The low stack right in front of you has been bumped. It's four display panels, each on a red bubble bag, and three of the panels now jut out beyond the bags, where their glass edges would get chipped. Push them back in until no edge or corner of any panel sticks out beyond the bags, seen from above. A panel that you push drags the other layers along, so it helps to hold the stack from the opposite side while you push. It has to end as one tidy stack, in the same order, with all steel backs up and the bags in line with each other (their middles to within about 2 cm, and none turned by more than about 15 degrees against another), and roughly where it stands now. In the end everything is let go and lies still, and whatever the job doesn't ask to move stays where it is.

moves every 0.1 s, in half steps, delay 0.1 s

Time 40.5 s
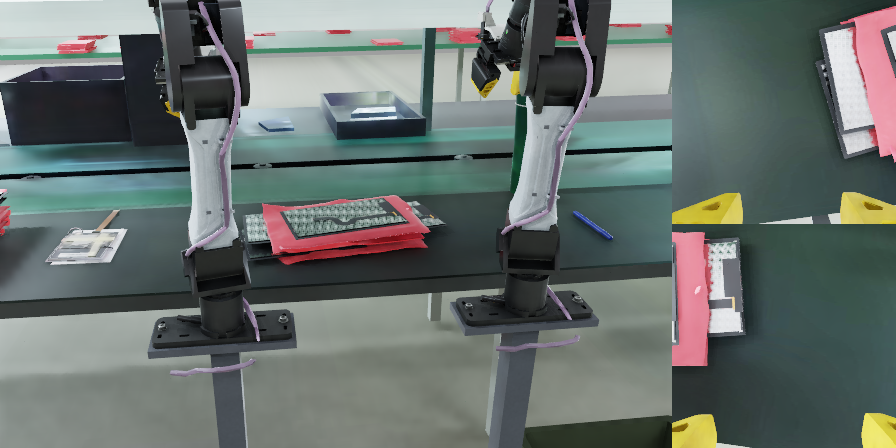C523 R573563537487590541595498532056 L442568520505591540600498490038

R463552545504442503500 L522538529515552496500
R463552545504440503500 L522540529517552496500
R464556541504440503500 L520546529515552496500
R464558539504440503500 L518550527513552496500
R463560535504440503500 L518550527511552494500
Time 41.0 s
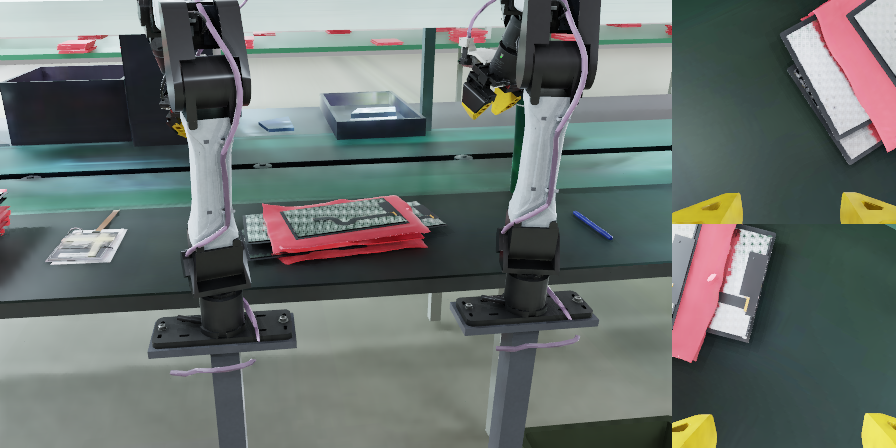C523 R570574544476591534579499561056 L445579523519590540593497462038

R463560533503440505500 L519552525511552494500
R461562529503438505500 L519554523511550494500
R462562525501438504500 L519554521511550492500
R462564523501438504500 L518554519511550492500
R463566519499440504500 L516554516511552492500
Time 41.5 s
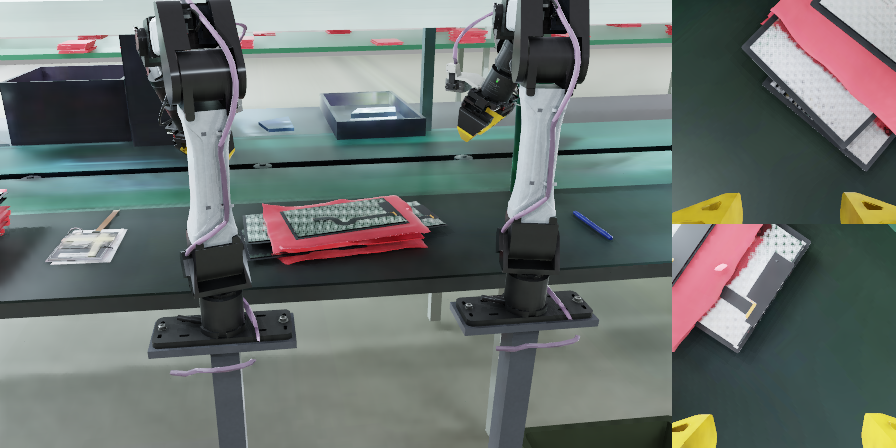C523 R566587550467591523555499584056 L447591526532588534578496438038

R465566517499440504500 L516554512511552492500
R467566516499440506500 L519554511511552492500
R468564514501440506500 L517556509510550489500
R470560514501440506500 L517558507510550489500
R472556512503440507500 L516558504508550489500
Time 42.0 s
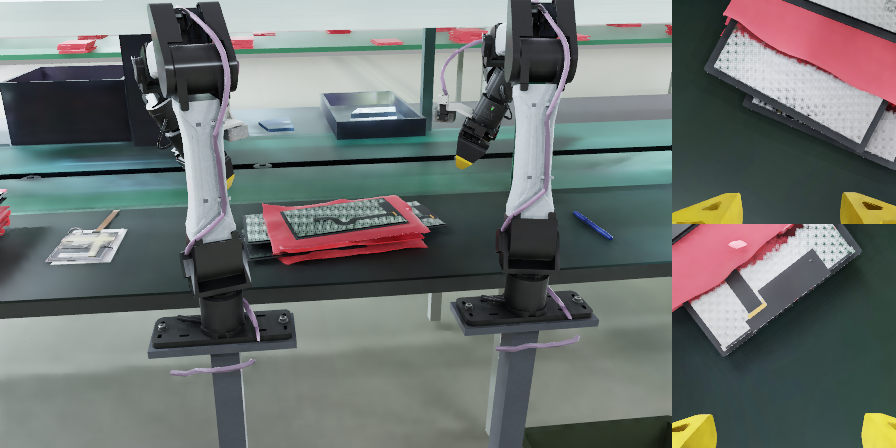C523 R563602554462592509524501597056 L448603528543586526556496417038

R472556512503440507500 L518558503508550489500
R475560506501440506500 L516556500508550489500
R475562504499440506500 L516554500508550487500
R478564501497440506500 L516552502508548487500
R480564497495440505500 L514550504508548487500
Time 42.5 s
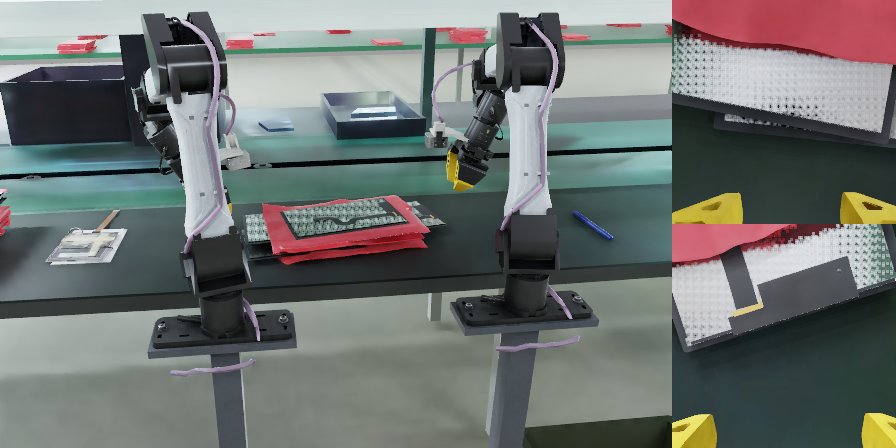C523 R561615558461592497490499599056 L449616528551585512530496405038

R483564491495456503500 L511548506510536489500
R486558484493472503500 L511544506507522491500
R490548482493486503500 L512536504505512491500
R491534480493492503500 L514524498501506490500
R491526480492494503500 L515514494499502490500
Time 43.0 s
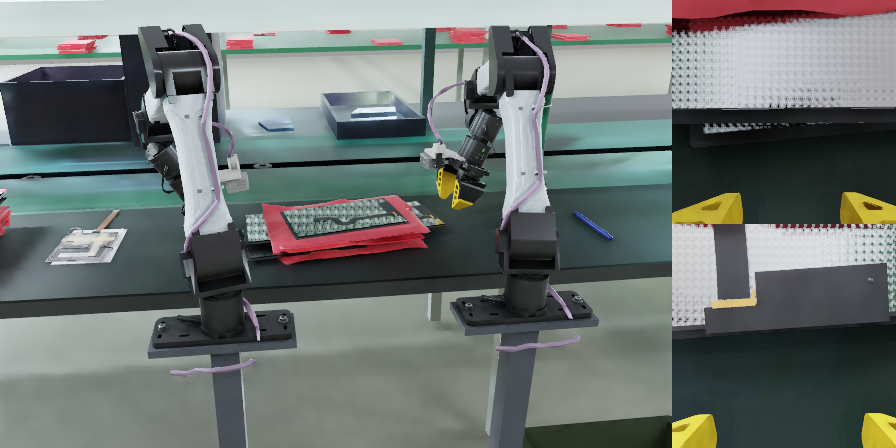C523 R560624559461592492473497596056 L448625530553584509515501401038

R491518480490496503500 L515504492497502490500
R491514480490496503500 L516500490495500489500
R491514478488496502500 L516498490495500489500
R491514478488498502500 L516498490495500489500
R491512478488498502500 L516500490495500489500
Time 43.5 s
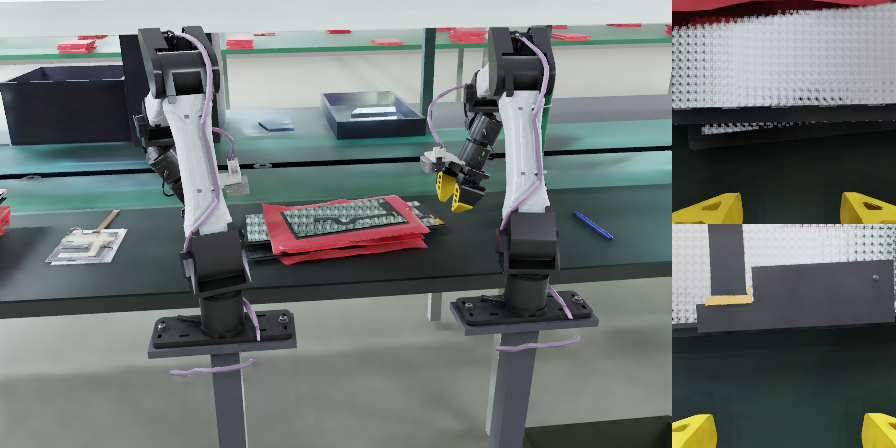C523 R560625559461592491472497596056 L449626530554584510515502401038

R493506481490498503500 L514500488493500491500
R494502485492500501500 L510502489495500493500
R497500490 L505500493
R499510494 L503510496
R498520498 L500520498
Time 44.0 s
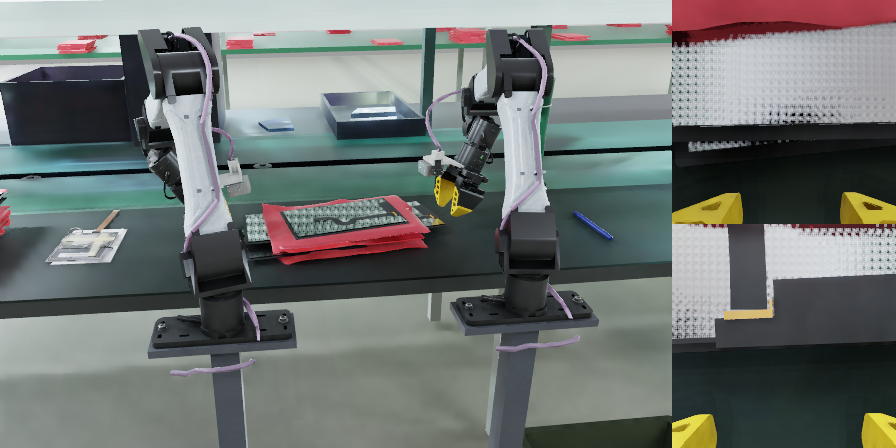C523 R559626557461591487471501596056 L450626529557582508515499401038

R498522500 L500524500
R499522506 L495522505
R501520510 L494520511
R500518514506500501500 L492518511505500505500
R500518514506500501500 L494518511505500505500
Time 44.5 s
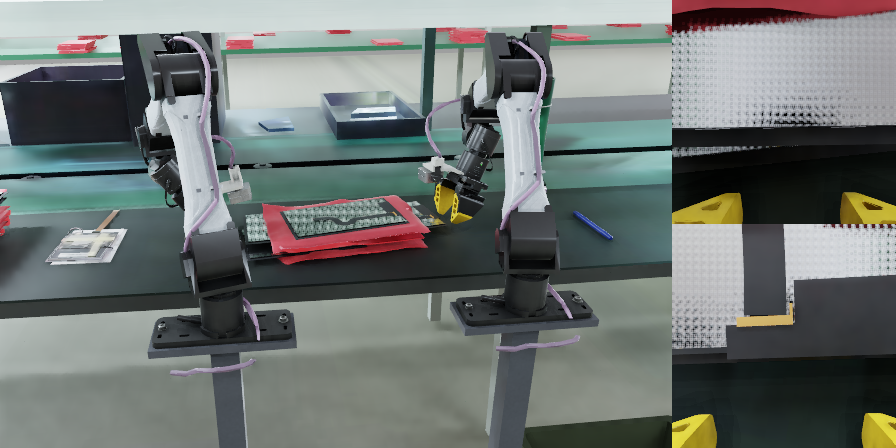C523 R559630555461591484471504596056 L451630528558581506515497401038

R500518514506500501500 L493518509
R500518512506500501500 L492518511
R500516512506500501500 L491518509
R500516512506502501500 L491518509
R501516510506502499500 L491518507501500506500
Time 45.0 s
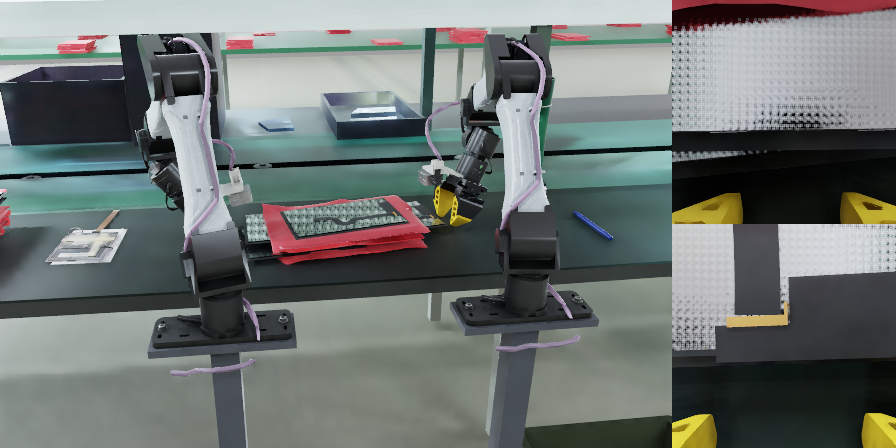C523 R559631555460591485471503596056 L452631528559580508515498401038

R503516510 L489518505501500506500
R503516508 L489518505501500506500
R503516508 L489518505501500508500
R505514509 L490518503499500508500
R505514507 L488518502499500508500
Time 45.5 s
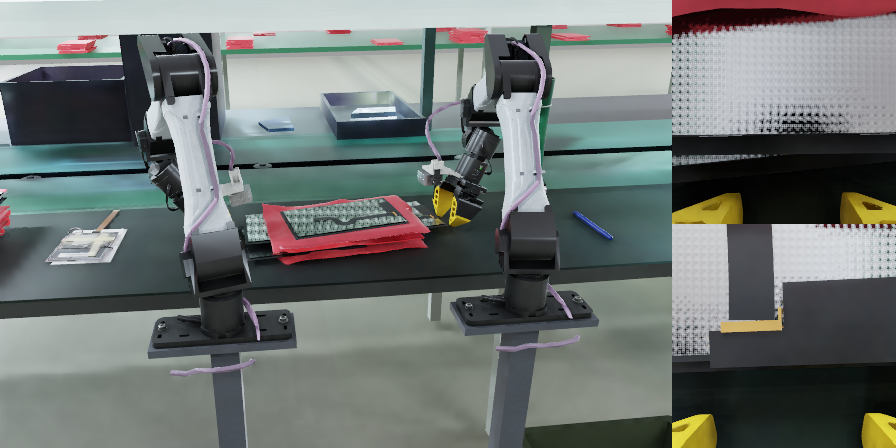C523 R558631555459590486471502596056 L452631529560580508515499401038

R505514507 L488516502499500508500
R505514507 L488516502499500508500
R505514507 L488516502499500508500
R505514507 L488516502499500508500
R505514507 L490516503499502508500
R504490503502496498500 L493502503499504508500
R500466498502492500500 L497486504499506508500
R492466497500492502500 L501488504499506508500
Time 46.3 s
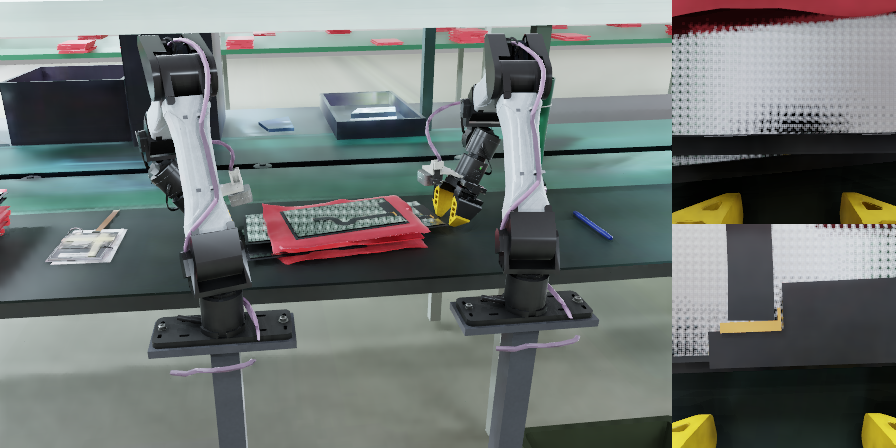C523 R558631555459590486470501595056 L452631529560580508515499401038

R486468496499494504500 L503488505499506508500
R480470501501496506500 L516484502500504500500
R477472503501498506500 L524482499501504496500
R476472501501500510500 L537476497500504488500
R474472500500502512500 L547472495499504482500
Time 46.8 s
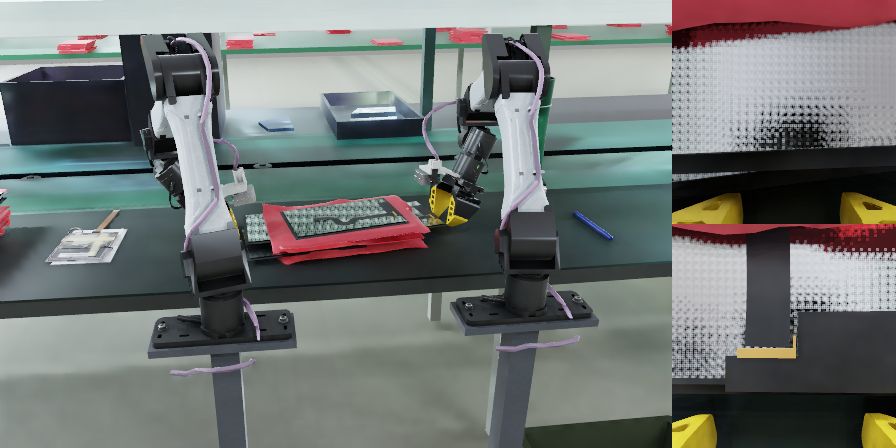C523 R556630554459590483467503594056 L453631529559581506513499401038

R467470493497502518500 L559466494499506476500
R461468488495500521500 L574462492498506471500
R456466484492500525500 L584458492499508467500
R447464478490502529500 L594454491499508464500
R439460477487502536500 L604452491499508462500
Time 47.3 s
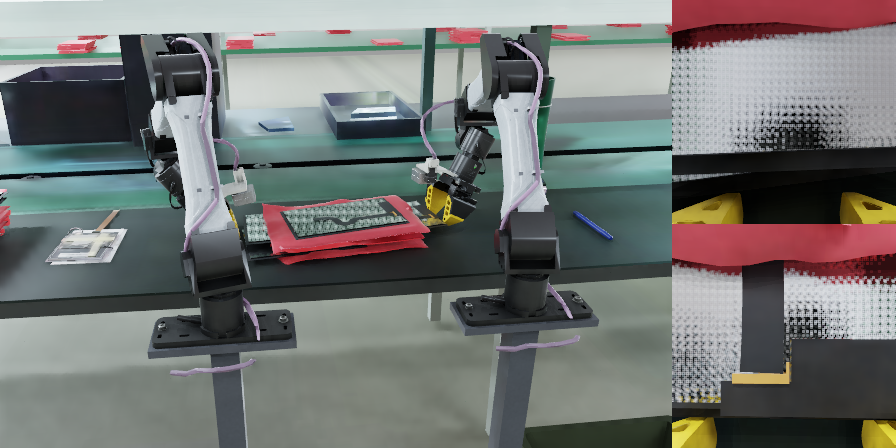C523 R554630554456588483467502594056 L454631529559581506512498401038

R433458474486504540500 L610450492500508458500
R429458476486504542500 L604446491500506460500
R423456477483506546500 L608444491500508458500
R424456481486508544500 L608446491500508460500
R430456484486510542500 L602446492501508462500
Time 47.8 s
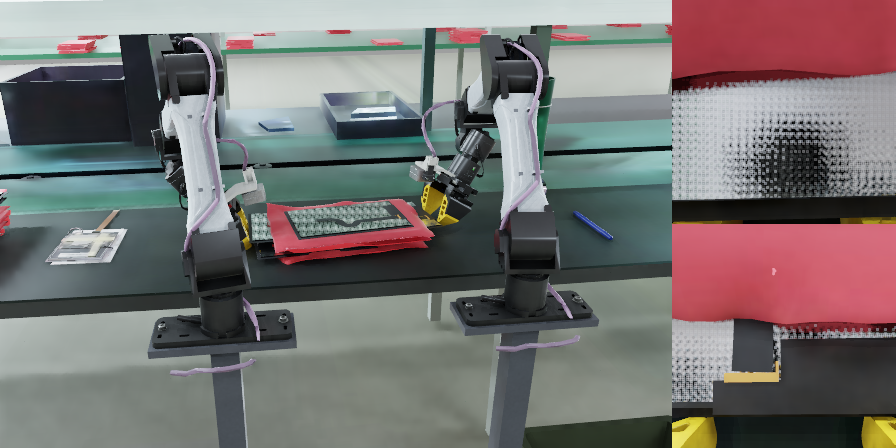C523 R551629553449584482468501595056 L460630529562578504511497401038

R432456484486510542500 L594446493501506464500
R433456486486510544500 L589446497503504466500
R436456485486510544500 L585446498505504468500
R436456483485510546500 L587444500505504468500
R432458478483510548500 L592442503505506466500
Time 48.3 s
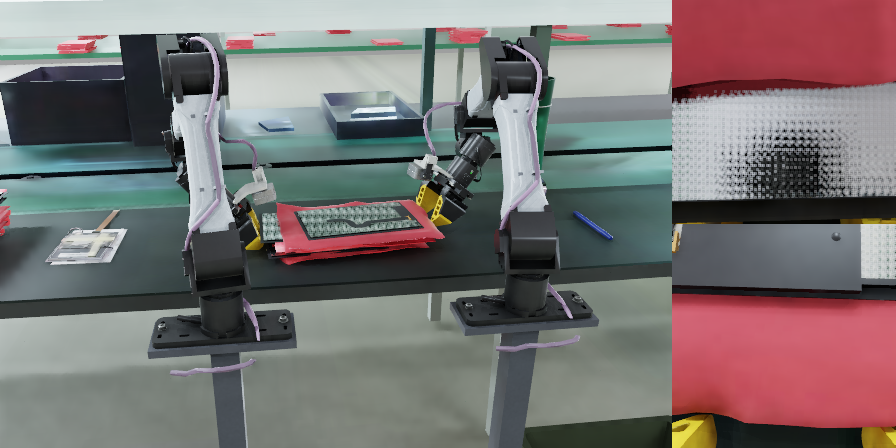C523 R547629552439577481471501596056 L465630528564577503510496401038

R431458476481508550500 L598440504505506464500
R431458474481508548500 L598438506507506463500
R431458474481508546500 L598438506509506463500
R431460472482508544500 L600436508511506463500
R435462472482506540500 L600436508511508463500
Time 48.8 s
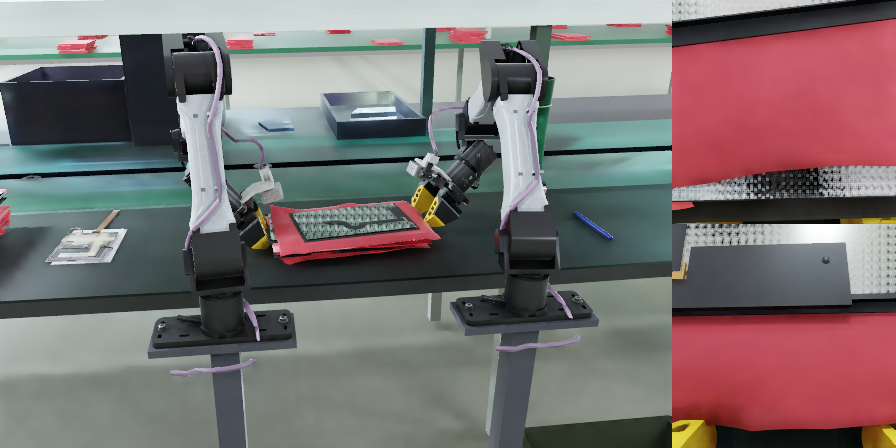C523 R543628550429568481474500597056 L468630529564577504512495401038

R433464472482506538500 L604436509512510461500
R433466472485504534500 L606436509512512459500
R431466472486504530500 L610434508512512457500
R425466471484502530500 L614434506512514455500
R422462469484500528500 L619430505515516454500
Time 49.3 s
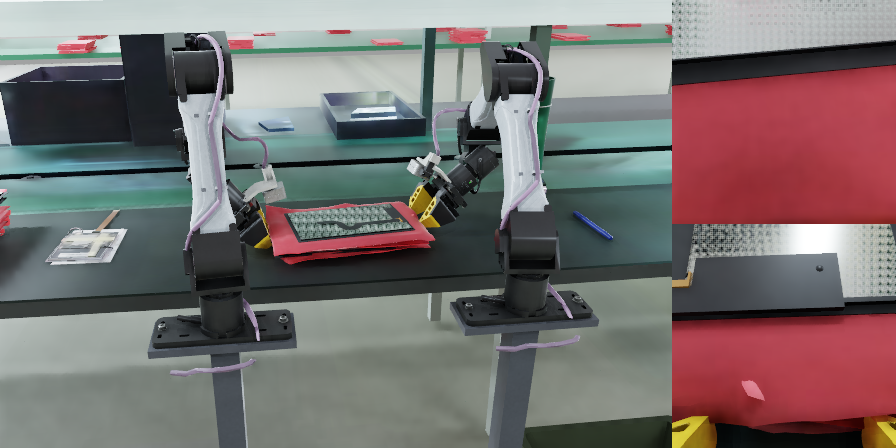C523 R541627549424563482477500597056 L468630529563578504515494401038

R418460468484498530500 L625426504515518450500
R420460468484498530500 L625426504516518448500
R420460468484498530500 L625426504516520448500
R420460468484498530500 L625426504516520448500
R420460468484498530500 L625426504516520448500
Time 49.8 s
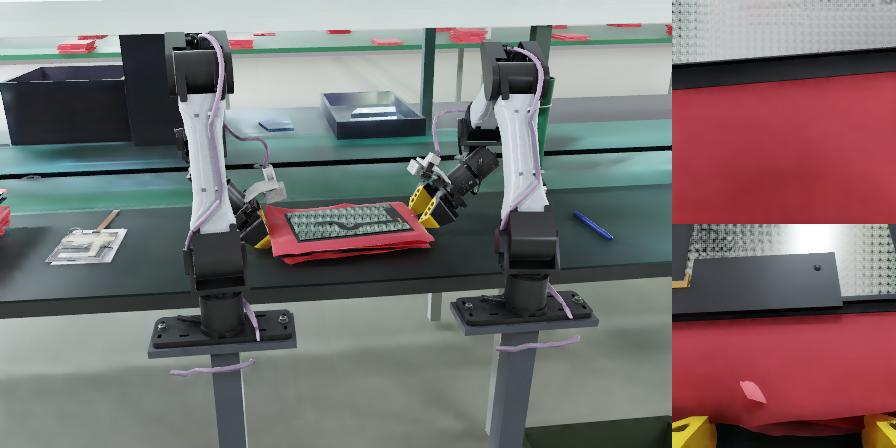C523 R541628549424563483478500598056 L468630529562578505515494401038

R429466474486498526500 L604438507514516458500
R439470477489498521500 L583450510512512469500
R446474480489498519500 L567458514511510477500
R452478483492498515500 L555464514512508484500
R458480484492498513500 L544470516512506488500
R458482484492498513500 L544470516512506490500
R462482486492498511500 L536474515511504492500
R466484487492498511500 L530476516509504495500
R467486489495498509500 L524478516508502497500
R469486489495498509500 L520480517508502499500
R471488490495500507500 L514482516510500503500
R475490490495500505500 L508484517509500505500
R477490493495500505500 L504486517507500507500
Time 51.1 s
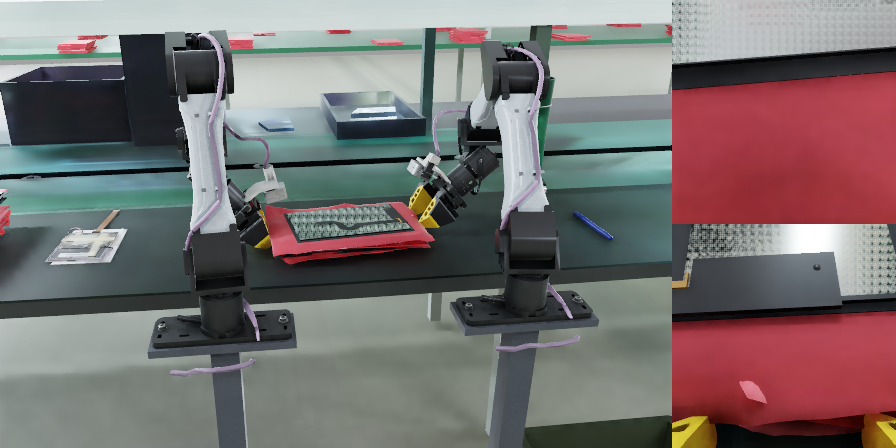C523 R541628549424563483479500598056 L468630529561579505515494401038

R475490492495498505500 L506486517507500505500
R475490492495498505500 L506486517507500505500
R475490492495498505500 L506486517507500505500
R475490492495498505500 L506486517508500503500
R475490492495498505500 L506486517508500503500
R475490492495498505500 L506486517508500503500
R475490492495498505500 L506486517508500503500
R475490492495498505500 L506486517508500503500
R475490492495498505500 L506486517508500503500
R475490492495498505500 L506486517508500503500
R475490492495498505500 L506486517508500503500
R475490492495498505500 L506486517508500503500
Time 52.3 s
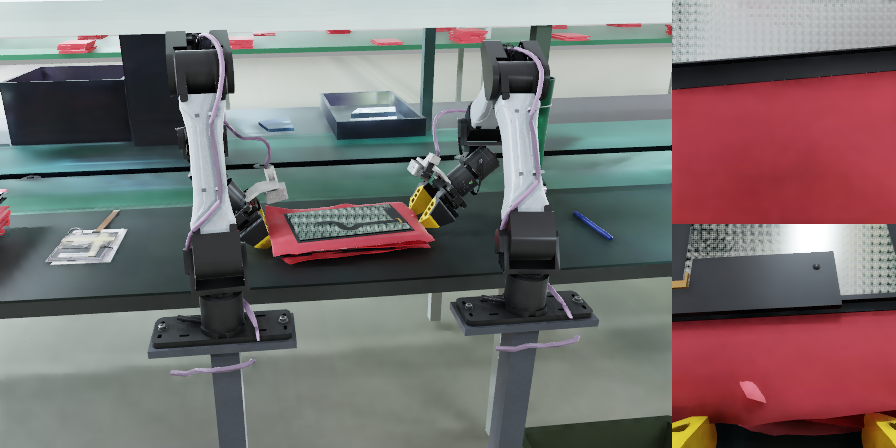C523 R541628549424563484479500598056 L468630529560580505515494401038

R475490492495498505500 L506486517508500503500
R469488488492498511500 L518482515510502487500
R462486480490496515500 L533478511514504472500
R455482477487496518500 L543474510516504460500
R445478474485496520500 L553468512516506448500
R440478471485496522500 L561464511514506443500
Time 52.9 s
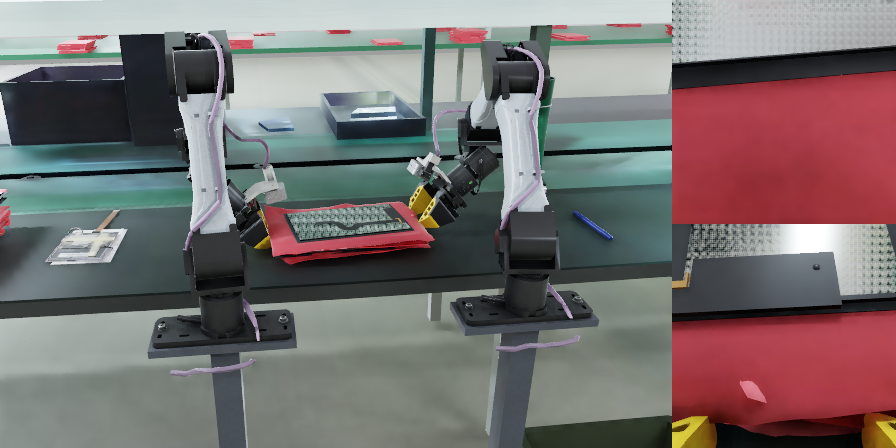C523 R541627549424562483479500598056 L468630529563577507516496401038

R436476469484496526500 L567460510514508441500
R434474468482496526500 L569458512514508445500
R432474466482496526500 L571456510514508447500
R432474468482494526500 L569456510513508453500
R434474468482494526500 L569458510512508457500
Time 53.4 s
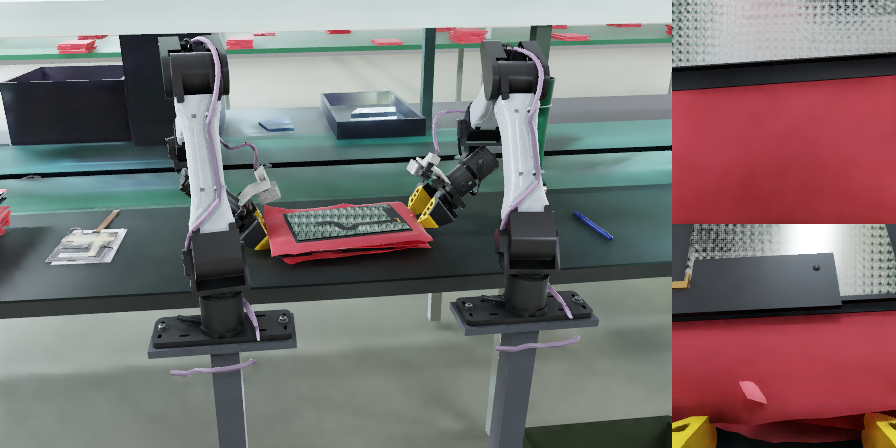C523 R541627549423562483479500598056 L468630530571570509516496401038

R438474469485496520500 L563460509511508465500
R440474469486496512500 L557462510510506471500
R443476472490496503500 L549468509509506483500
R447478474495496491500 L541472510507504497500
R449480474497496479500 L535474511506504511500
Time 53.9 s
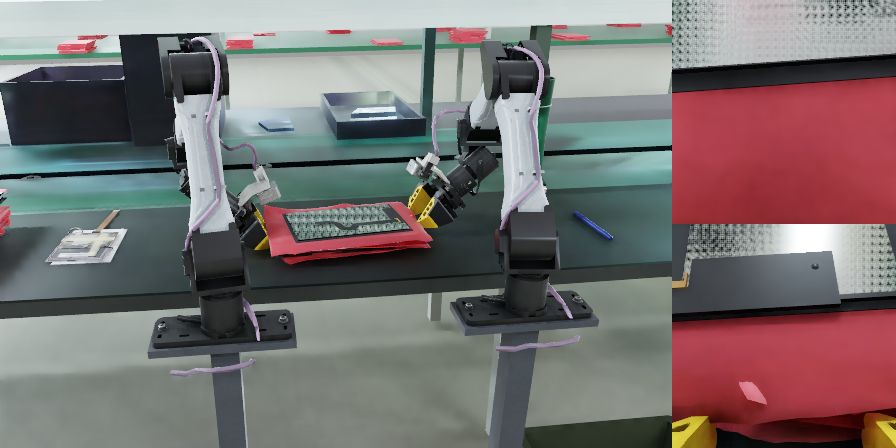C523 R541627549424563484480500598056 L468630530571570509516496401038

R453482477500496474500 L529478510503502523500
R452482481498498471500 L525478512502502527500
R451480487498500471500 L522478513500500526500
R451480491498500473500 L520478513499500524500
R450480497497502475500 L520476515499498524500
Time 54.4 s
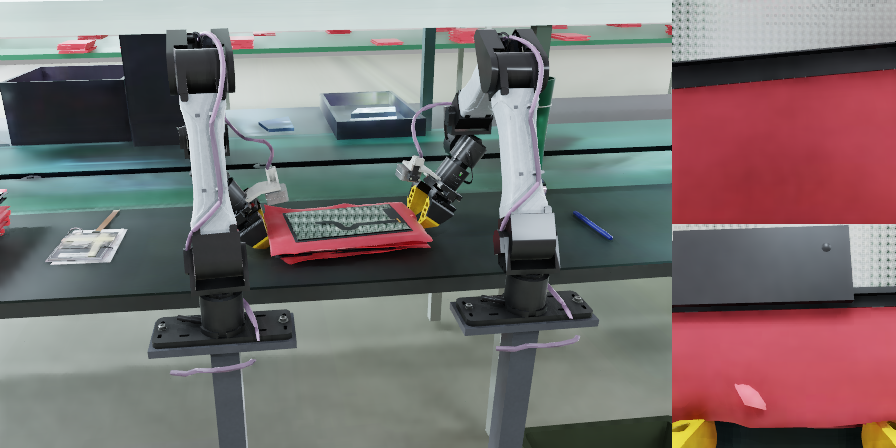C523 R541628549446583488477499597056 L467631530552585507515499401038

R447478502498502484500 L521476519499498520500
R444478510497504492500 L523476524500498514500
R441478514 L527474526
R439478517499504510500 L528474528
R436478523498502516500 L530474531504498488500
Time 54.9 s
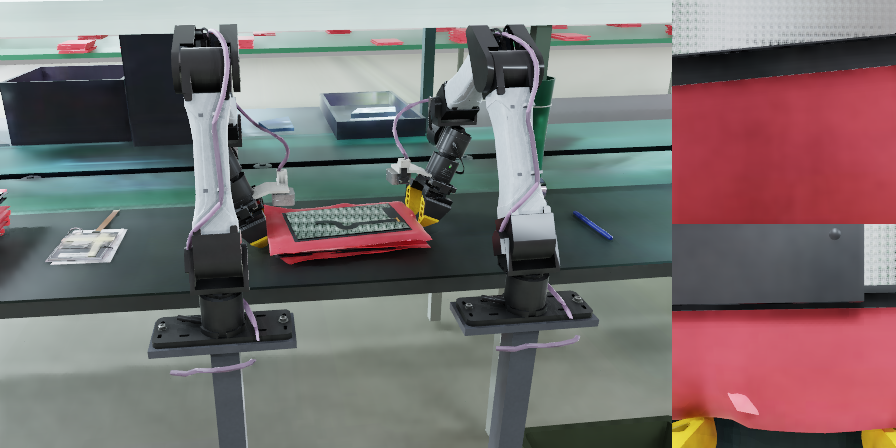C523 R542628549461591487477504597056 L465631531537593504515498401038

R435478527499502518500 L531474535506498487500
R435480529501500520500 L531474535506498485500
R435480531503500521500 L533474535506496485500
R435480531505500521500 L534474533506496485500
R433482531507500521500 L534474533506496485500
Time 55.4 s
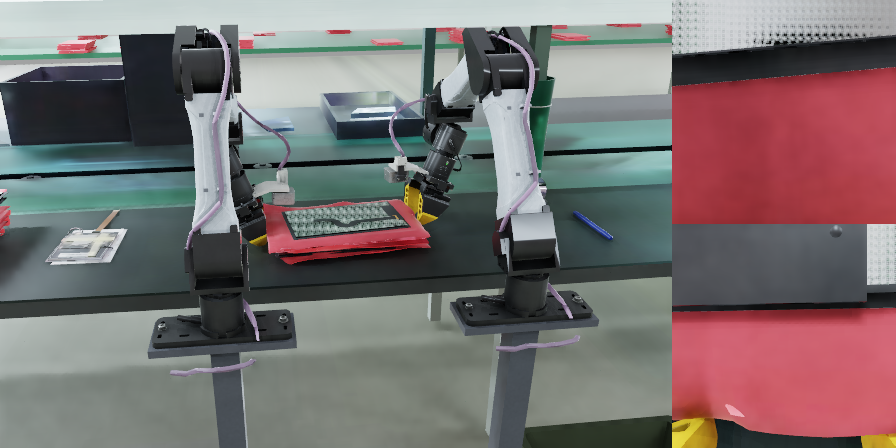C523 R541628551462591484477508597056 L464631533536593503515497401038

R437482527507500521500 L532474529506496485500
R440482526507500521500 L531476527506496485500
R444484522507502519500 L527476520506496487500
R450484521510502518500 L526478516506496489500
R451484519510502518500 L524478516506496489500
